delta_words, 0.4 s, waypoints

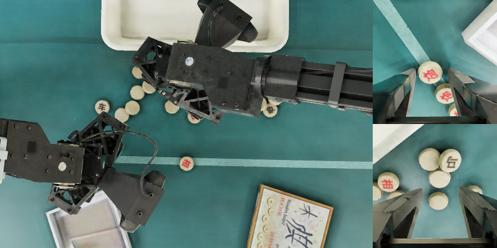R -10 823 99, -2 100 0, 80 2 -59, 36. L -147 849 -12, 1 100 0, -52 1 -85, 31. Camera 863, -1 100 5, 100 1 0

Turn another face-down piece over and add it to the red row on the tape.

R right 2 down 29 away 4 tipright 1 L near 1 tipaway 0 open 1
